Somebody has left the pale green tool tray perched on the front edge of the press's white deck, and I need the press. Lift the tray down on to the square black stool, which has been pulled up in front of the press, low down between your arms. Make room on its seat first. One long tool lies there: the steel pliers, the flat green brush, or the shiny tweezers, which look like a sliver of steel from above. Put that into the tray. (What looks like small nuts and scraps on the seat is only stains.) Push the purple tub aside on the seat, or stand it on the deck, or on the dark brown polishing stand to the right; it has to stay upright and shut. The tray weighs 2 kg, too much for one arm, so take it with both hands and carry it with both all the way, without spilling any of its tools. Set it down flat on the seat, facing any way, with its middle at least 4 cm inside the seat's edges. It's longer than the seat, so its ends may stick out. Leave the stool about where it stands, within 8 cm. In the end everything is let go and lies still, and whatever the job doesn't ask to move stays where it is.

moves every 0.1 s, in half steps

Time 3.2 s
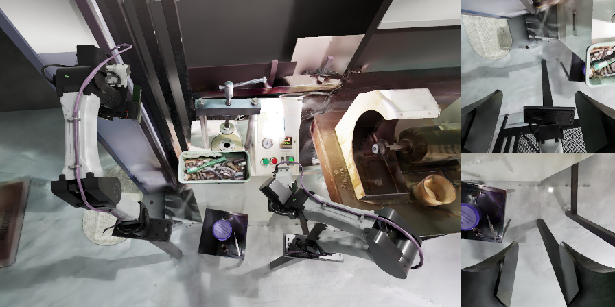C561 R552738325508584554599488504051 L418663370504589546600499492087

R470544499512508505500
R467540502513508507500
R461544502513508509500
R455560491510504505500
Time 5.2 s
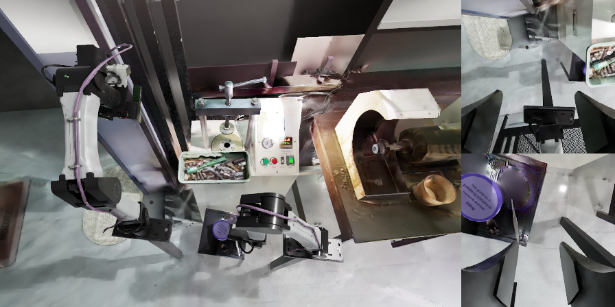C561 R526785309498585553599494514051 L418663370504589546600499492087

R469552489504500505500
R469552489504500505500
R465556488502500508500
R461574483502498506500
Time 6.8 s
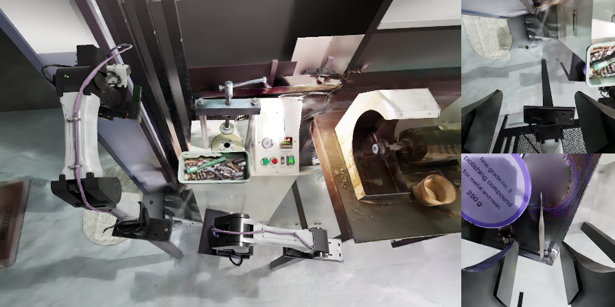C561 R513814303489585552598500519051 L418663370504589546600499492087

R506526492500500500500
R506526494
R509522495
R507516496
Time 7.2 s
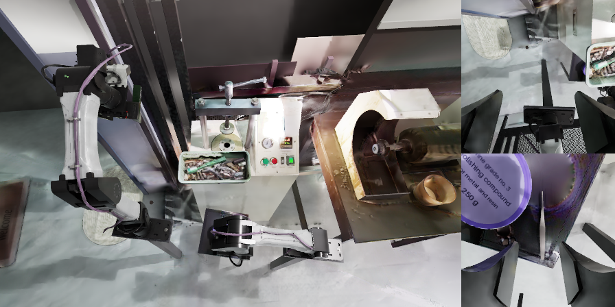C561 R513816302489585552598501520051 L418663370504589546600499492087

R505510496
R507508496
R509508495
R509508495
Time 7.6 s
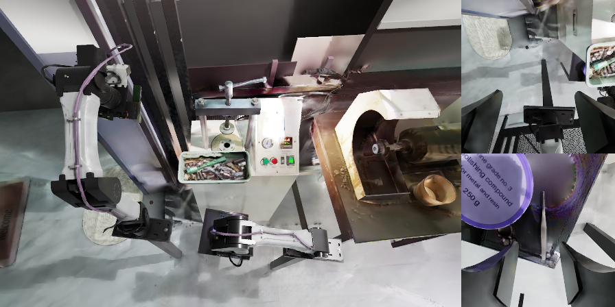C561 R513817302488584552598502520051 L418663370504589546600499492087

R510508497
R508506500
R506504500
R504502501
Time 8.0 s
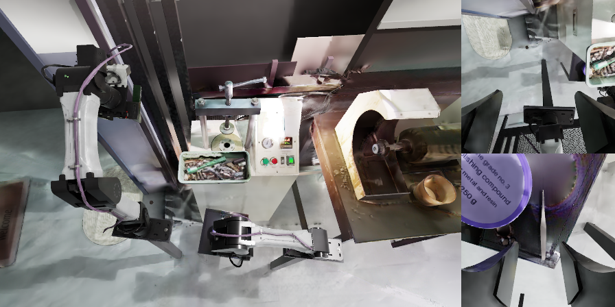C561 R513817302488585552598502520051 L418663370504589546600499492087

hold
R504500501
R504500501
R504500501
R504500501
R504500501
R504500501
R504500501
R504500501
R507522502504500499500
R510546505508498498500
R508540504508498500500
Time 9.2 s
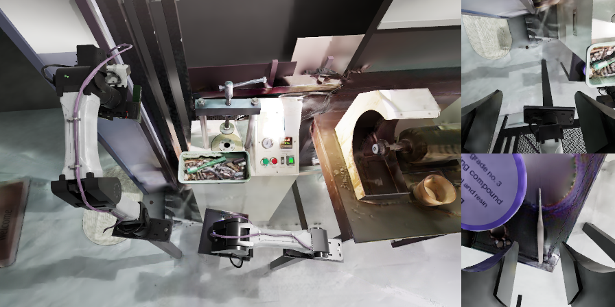C561 R515822301490585552598499520051 L418663370504589546600499492087

R502536508509500501500
R486528510511500507500
R481532514511500509500
R485528511511500509500
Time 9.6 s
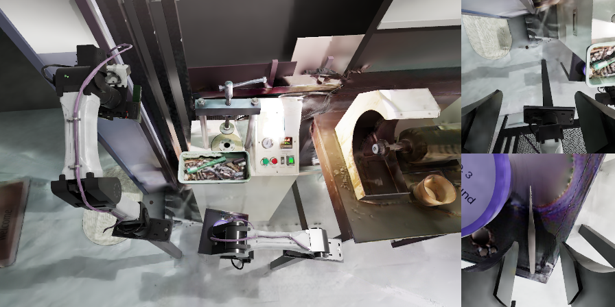C561 R518829301491584554598497521051 L418663370504589546600499492087

R485520511511502507500
R480508510509502508500
R476504512507502510500
R478508511507502508500
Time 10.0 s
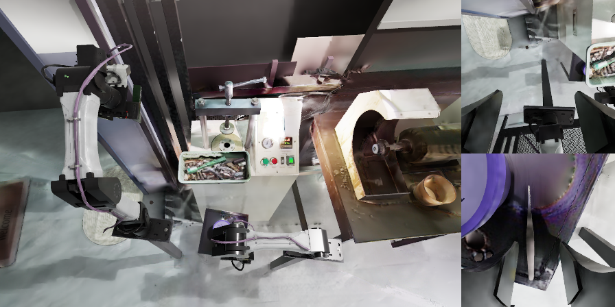C561 R518831301491583555598497521050 L418663370504589546600499492087

R482514510507502508500
R482520510507502508500
R482524510505502509500
R481526508500502508500
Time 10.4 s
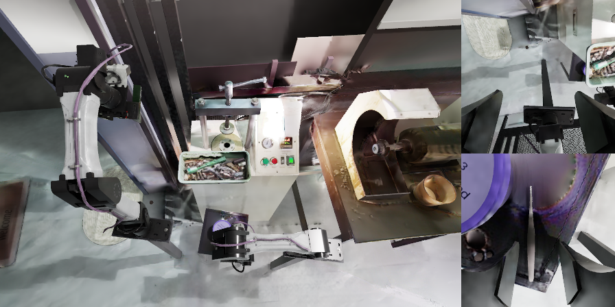C561 R517831301490581558597496523049 L418663370504589546600499492087

R483526507498504507500
R483526507496504508500
R483526507496504508500
R481526506497504509500
R483526505496504508500
R483526507496504508500
R483526507496504508500
R483526505496504508500
R483526507496504508500
R483526507496504508500
R481526506497504509500
R483526505496504508500
R483516507496504508475
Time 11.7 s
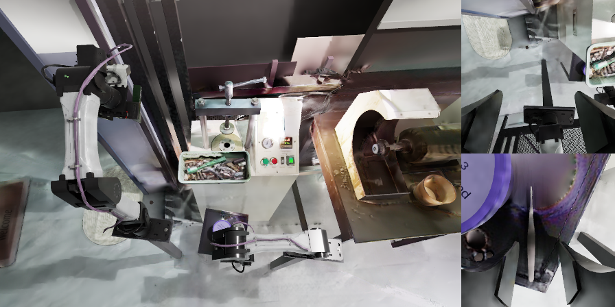C561 R517831301489581558597497523044 L418663370504589546600499492087

R483506507496504508475
R490506507497504505460
R500500500500500500475
R500500500500500500489
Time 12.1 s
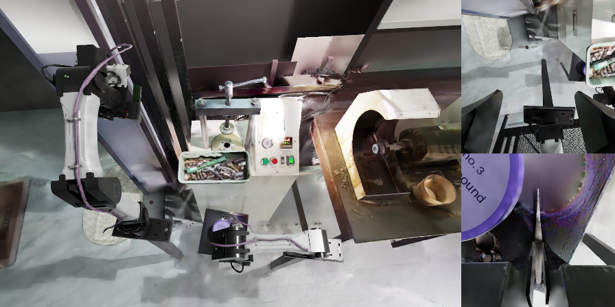C561 R515831301488580558597499523008 L418663370504589546600499492087

R506500498499500498492
R503500501500500500492
R501464502500500500492
R501428502
R498384501500498500492
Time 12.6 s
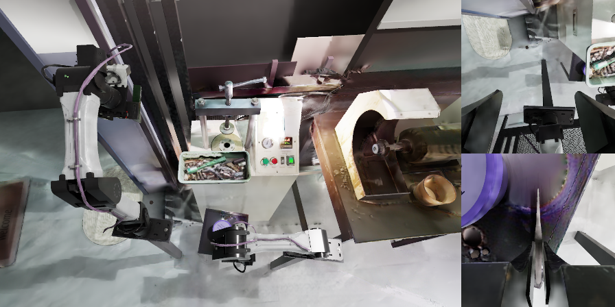C561 R520827301491581558597494523008 L418663370504589546600499492087

R468352499500494508492
R449340497500486513492
R455342495500478508492
R467348495501468504492
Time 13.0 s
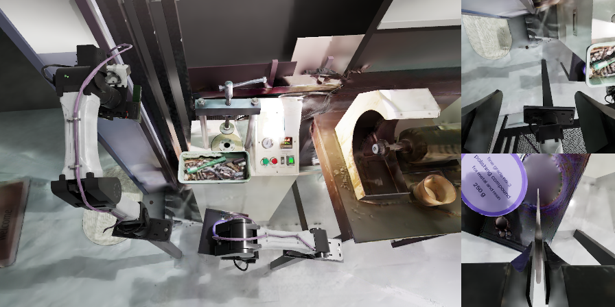C561 R516803302485580558596499527008 L418663370504589546600499492087

R473350494502462499492
R476350497501456497492
R473348500501454497492
R473350506501450497492
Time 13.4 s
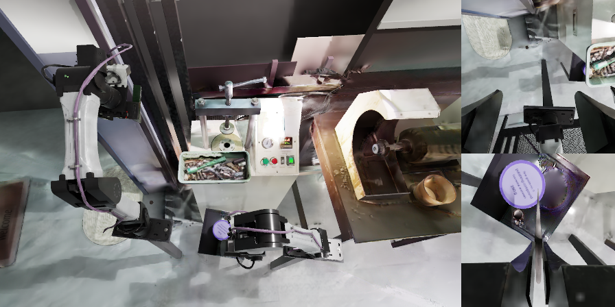C561 R512779301472579555590500544008 L418663370504589546600499492087

R476352510503448495492
R481354520504446492492
R484356522505442490492
R488360529505440488492
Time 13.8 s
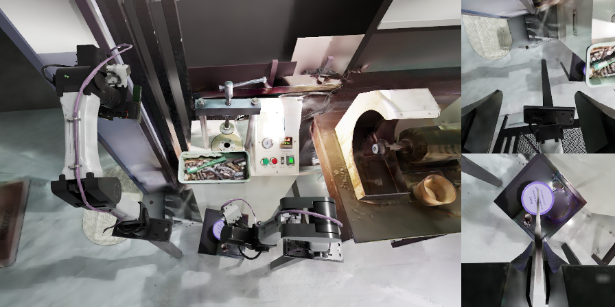C561 R507755305459577549578501563008 L418663370504589546600499492087

R491366532504436486492
R485370538504434486492
R471366542505432490492
R465368549505430494492
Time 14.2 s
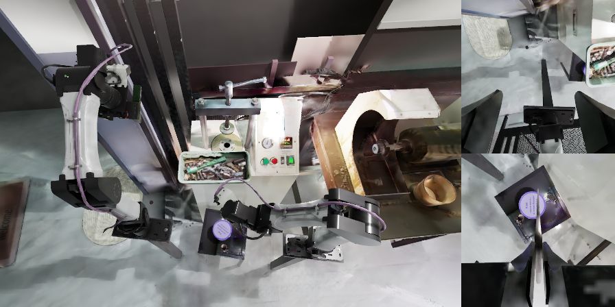C561 R504735313452578540560496580008 L418663370504589546600499492087

R467372554505428496492
R466378565503428497492
R463380570504426499492
R464398568505432503492
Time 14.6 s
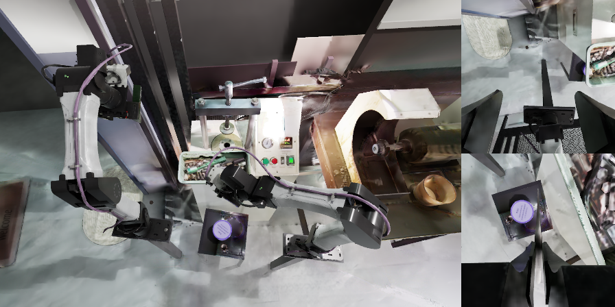C561 R499718327446579528538493592008 L418663370504589546600499492087

R470426559503438501492
R479448553499442498492
R481458533501454502492
R478456544502460506492
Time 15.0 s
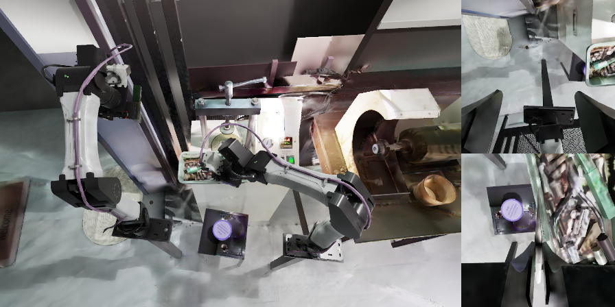C561 R497712337445582516518493598009 L418663370504589546600499492087

R479460548502462508492
R473458563503466510492
R479462561505470511492
R482466535504474511492
